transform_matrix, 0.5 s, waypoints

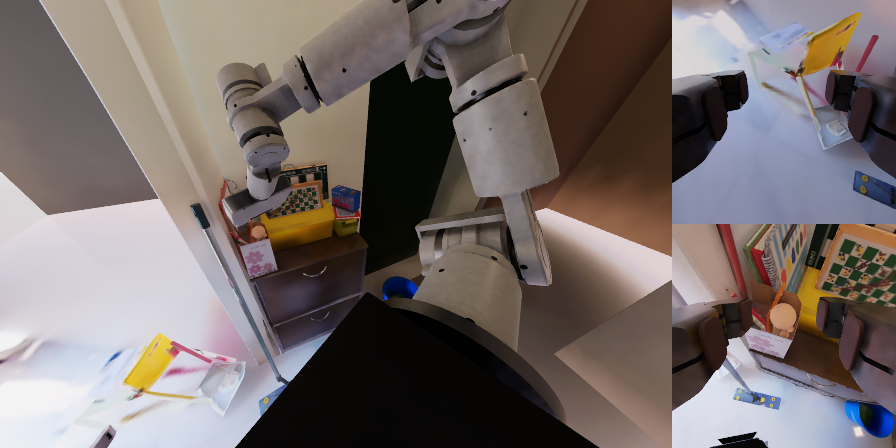R 621 -271 293, 71 -17 -68, -16 -98 8, 87. L 667 430 -233, 74 0 -67, 2 -100 2, 102. Base. Head -50 36. Camera 33 -46 670, 54 -61 -58, -75 -66 -1
right matrix: 0.684 -0.157 0.713 0.621 -0.047 -0.984 -0.172 -0.271 0.728 0.084 -0.680 0.293; gripper: 0.087
left matrix: 0.673 0.022 0.739 0.667 0.031 -1.000 0.002 0.430 0.739 0.021 -0.674 -0.233; gripper: 0.102
base: 0.000 0.000 0.000
head: -0.872 0.628

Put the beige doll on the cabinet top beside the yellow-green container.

right matrix: 0.690 -0.156 0.707 0.627 -0.041 -0.983 -0.177 -0.275 0.723 0.094 -0.684 0.279; gripper: 0.080
left matrix: 0.673 0.022 0.739 0.667 0.030 -1.000 0.002 0.430 0.739 0.021 -0.673 -0.232
